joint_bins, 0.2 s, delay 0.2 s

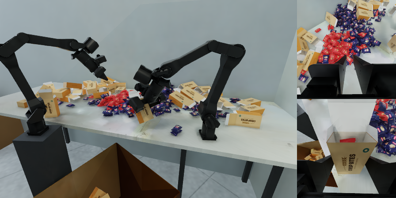R joints 88 76 46 -33 21 37, 72 -98 99, 37 42 -83, 72 -69 -3, 66. L joints -42 78 69 -42 9 12, 255 133 207, 36 -54 -76, -84 -54 -1, 16. Camera -599 -159 405, 94 4 -35, 5 -100 0

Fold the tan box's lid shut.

116 126 98 195 102 86 188 102 134 126 131 135 137 49
